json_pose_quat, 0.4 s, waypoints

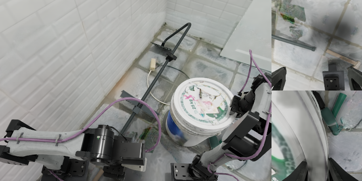R 236 -488 372, -1 0 -100, -50 -87 0, 24. L 9 25 439, 11 -15 -98, -98 14 -13, 80. Camera -108 -19 1077, 55 1 -84, 4 -100 2
{"right": {"position": [0.236, -0.488, 0.372], "rotation": [0.001, -0.966, 0.259, 0.006], "gripper": 0.024}, "left": {"position": [0.009, 0.025, 0.439], "rotation": [0.009, 0.648, -0.756, 0.092], "gripper": 0.080}}

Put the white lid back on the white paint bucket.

{"right": {"position": [0.237, -0.485, 0.360], "rotation": [0.000, -0.967, 0.256, 0.002], "gripper": 0.000}}
